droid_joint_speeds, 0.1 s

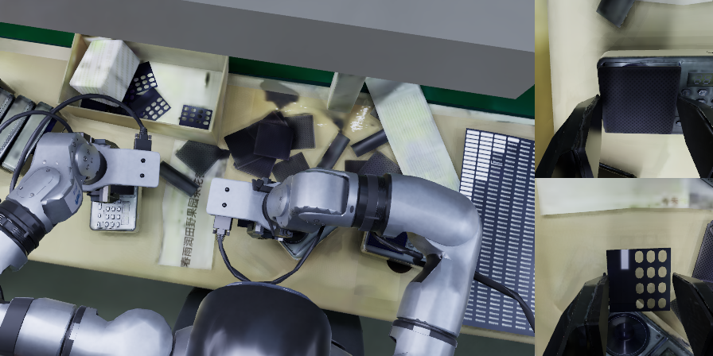R joints -93 -27 69 -13 91 73 -6, 200 47 58, 0 33 -94, 100 1 1, 43. L joints -83 103 -90 -23 -23 27 -56, 221 257 48, 8 -11 -99, -99 -12 -7, 52. Camera 94 12 935, 18 3 -98, 16 -99 0

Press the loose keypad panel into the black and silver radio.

[0.00, -0.29, 0.01, -0.21, -0.11, -0.05, 0.22, 0.58, 0.02, -0.02, -0.01, 0.00, -0.01, 0.01, 0.05, 0.48]
